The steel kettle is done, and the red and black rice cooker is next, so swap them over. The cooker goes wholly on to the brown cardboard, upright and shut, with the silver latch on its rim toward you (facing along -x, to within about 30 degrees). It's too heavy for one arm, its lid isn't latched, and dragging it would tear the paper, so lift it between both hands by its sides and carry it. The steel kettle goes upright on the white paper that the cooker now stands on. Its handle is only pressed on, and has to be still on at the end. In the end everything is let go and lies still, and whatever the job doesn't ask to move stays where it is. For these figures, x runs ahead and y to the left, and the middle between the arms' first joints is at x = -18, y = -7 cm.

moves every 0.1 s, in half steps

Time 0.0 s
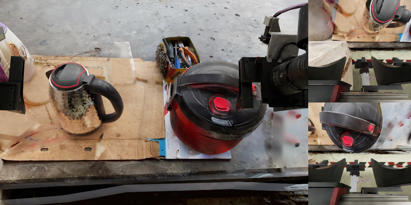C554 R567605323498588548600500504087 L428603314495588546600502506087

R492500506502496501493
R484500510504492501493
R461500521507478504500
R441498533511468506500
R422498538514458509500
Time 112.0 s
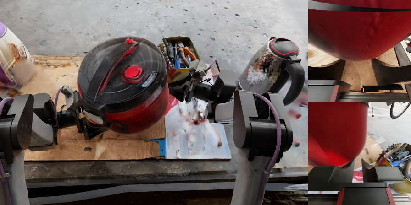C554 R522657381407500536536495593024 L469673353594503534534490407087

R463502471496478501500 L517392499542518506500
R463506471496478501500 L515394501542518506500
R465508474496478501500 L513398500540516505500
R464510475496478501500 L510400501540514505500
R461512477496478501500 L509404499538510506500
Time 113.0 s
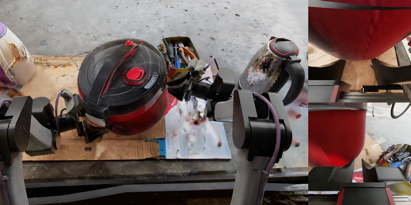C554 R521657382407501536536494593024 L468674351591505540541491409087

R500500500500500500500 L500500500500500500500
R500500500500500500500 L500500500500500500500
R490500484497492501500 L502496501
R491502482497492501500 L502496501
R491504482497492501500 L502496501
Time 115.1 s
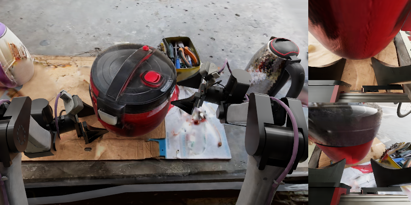C554 R528654372404501528528498596086 L467674351591505542542492410087

R547584435488498498500 L503496499
R546584450495502496500 L502494501
R538588462501506496500 L502494501
R528590471513506494500 L502494501
R531582483506508494500 L502494501
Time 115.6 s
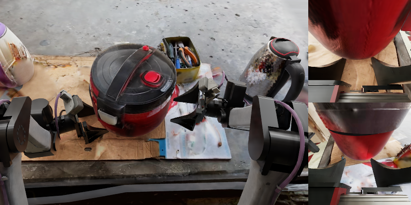C554 R526661358401501517517505598087 L467674351591505542542492410087

R524586485499508496500 L502494501
R522586490502508494500 L502494501
R519584494499510496500 L502494501
R513588494491510495500 L502494501
R509594490482510496500 L502494501
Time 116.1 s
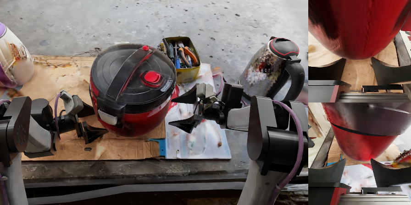C554 R525661357401501514514492599087 L467674351591505542542492410087

R508600488471512499500 L502494501
R516598489466514499500 L502494501
R517598487460516499500 L502494501
R510598489458516501500 L502494501
R506600489458516499500 L502494501
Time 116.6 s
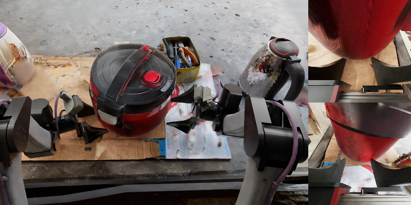C554 R523662358401500513513485598087 L467674351591505542542492410087

R506598489454516499500 L502494501
R504598489458514499500 L503494499
R501598490462514500500 L502494501
R501598490465514499500 L502494501
R502598488462514500500 L502494501
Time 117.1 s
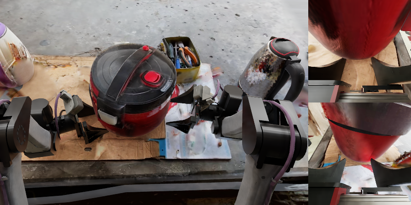C554 R523663358401500514514488598087 L467674351591505542542492410087

R502594488463512498500 L502494501
R502594488465512499500 L502494501
R503590491471510499500 L502494501
R503584491475510498500 L503494499
R503584491475510498500 L503494499
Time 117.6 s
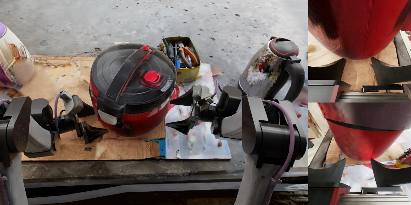C554 R523665358401501515515494599087 L467674351591505542542492410087

R503582491475510498500 L502496501
R503584491475510498500 L502496501
R503584491475510498500 L503496499
R503584491475510498500 L502494501
R503584491475510498500 L503496499
R503582491475510498500 L502496501
R503582491475510498500 L502494501
R503584491475510498500 L503494499
R500500500500500500500 L502496501
L502496501
R500504500 L503496499
R500508500 L503494499
R501514498 L503496499
R501518496 L503496499
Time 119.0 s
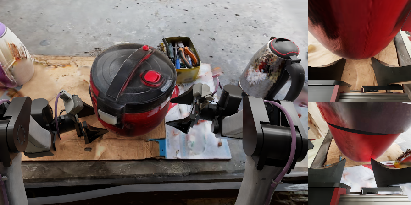C554 R523663358401501516516495599087 L467674351591505542542492410087

R501518498 L503494499
R504538501494504500500 L503496499
R507576504485514499500 L503496499
R509598505477520499500 L503496499
R509606497466520499500 L503496499
R510604495462518500500 L503496499
